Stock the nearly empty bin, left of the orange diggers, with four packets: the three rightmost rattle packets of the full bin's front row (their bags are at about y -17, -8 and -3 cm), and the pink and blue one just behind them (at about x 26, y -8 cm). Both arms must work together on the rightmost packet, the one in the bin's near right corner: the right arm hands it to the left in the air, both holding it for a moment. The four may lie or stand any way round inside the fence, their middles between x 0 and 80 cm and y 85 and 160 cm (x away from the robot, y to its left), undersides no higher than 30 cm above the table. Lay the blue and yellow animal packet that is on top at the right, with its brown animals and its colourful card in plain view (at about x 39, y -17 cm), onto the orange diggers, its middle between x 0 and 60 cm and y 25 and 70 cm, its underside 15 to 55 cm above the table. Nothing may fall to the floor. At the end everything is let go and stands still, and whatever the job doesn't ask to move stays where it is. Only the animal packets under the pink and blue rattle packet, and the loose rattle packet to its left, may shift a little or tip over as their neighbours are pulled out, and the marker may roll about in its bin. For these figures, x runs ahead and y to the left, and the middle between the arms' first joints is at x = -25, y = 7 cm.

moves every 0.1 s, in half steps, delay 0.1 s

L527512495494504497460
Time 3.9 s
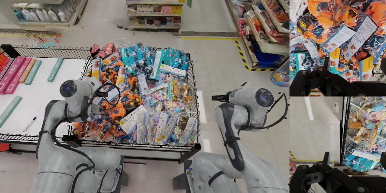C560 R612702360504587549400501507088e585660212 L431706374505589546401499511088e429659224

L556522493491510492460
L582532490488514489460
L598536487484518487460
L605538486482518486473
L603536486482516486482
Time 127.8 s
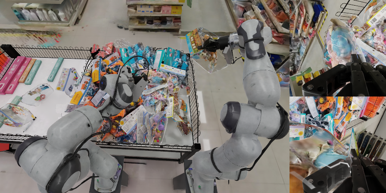C560 R586675436422553533441421487000e600639301 L508707397563562547455579458001e424636267

L404482530496472499499
L401478525496472499499
L405476518496474499500
L406474512496474501500
L407474508496474501500
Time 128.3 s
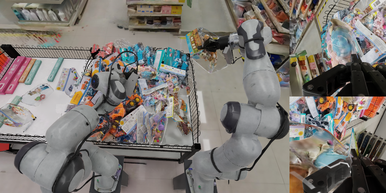C560 R586675436422553533441421487000e600639301 L491705406555562556465578448001e426636265

L407474504496476501499
L406476502496476501500
L406478502494478501499
L408478500494478501500
L406480500494478501499
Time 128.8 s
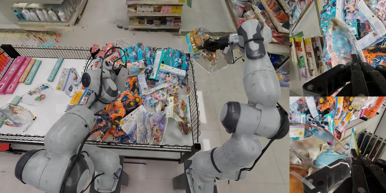C560 R586675436422553533441421487000e600639301 L472702412544564563476576440001e430636261

L407480498494478501499
L409482496493478503500
L407482494493478503500
L407482494493478503499e513508474
L408484492493480503499e513508476
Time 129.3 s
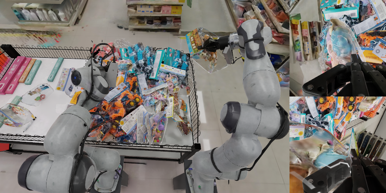C560 R586675436422553533441421487000e600639301 L455700416536565567485575435001e433637260

L408486490491480502500
L404486489491482502500
L404488489491482502499
L402490489491482502499
L402492489491482502500
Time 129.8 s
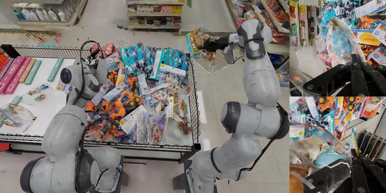C560 R586675436422553533441421487000e600639301 L437698417526567569494573432001e436637260

L404494489489484502499
L404498489489484502500
L402500491489484502500
L403502493489484504500
L402506491487486504500
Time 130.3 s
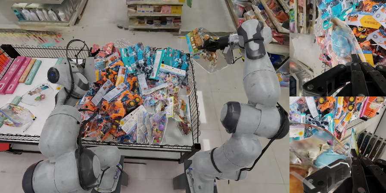C560 R586675436422553533441421487000e600639301 L419696417519569570502571430001e437636260

L402506491487486504500
L402506489487486504499
L401506487487486504499
L401506485487488504500
L403508483487488504500
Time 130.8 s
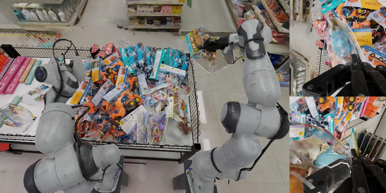C560 R586675436422553533441421487000e600639301 L399696415511572568508568427001e437635264

L401508483487490504499
L402508481487490504500
L404508481487490504500
R473502495498500500500 L402508481487492506499
R443504487 L402510481487492506499
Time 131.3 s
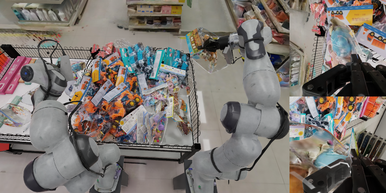C560 R586675436422553533441420487000e600638301 L383696413506575566514565425001e436634268

R418504480494500499500 L402510479487494506499
R401506474494502499500 L400510478485494505500
R398506470494504497500 L400508478485494505499
R403508465494504497500 L400508478487492506500
R408510461494504497500 L400508480487492506500
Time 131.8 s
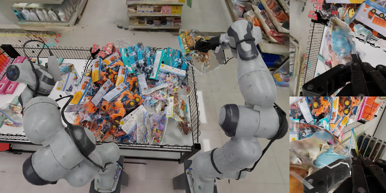C560 R570675435420553529442419489000e596637298 L363697410500578563519562424001e433633275

R410512462495504495500 L400510478487494506499
R412512462495504495500 L402510479485494503500
R411512464495504495500 L401510476485494503500
R411514464495504495500 L399510476485494503500
R413514465495504493500 L399512476485494505500
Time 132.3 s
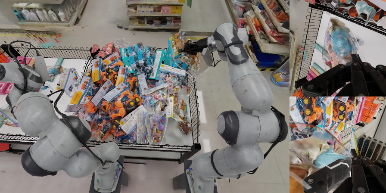C560 R554676431420553527443419492000e593636293 L347698407496580560523559423001e430633282

R413514465495504493500 L401518474487494506500
R411514464495504493500 L401524472487496504500
R414512463497504493500 L406528471487496504500
R415514465497504493500 L410536470489498502500
R415514465497504493500 L414542471494498501500
